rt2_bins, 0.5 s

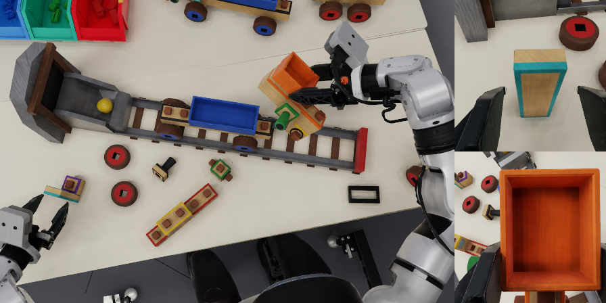R 369 -101 220, 30 78 -55, 73 -56 -40, 52. L 271 371 83, 78 -39 -49, -44 -90 1, 47. Camera 138 62 822, 23 -4 -97, -17 -98 0

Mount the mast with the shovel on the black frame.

0 128 128 128 128 128 128 221 137 123 121 128 128 129 106
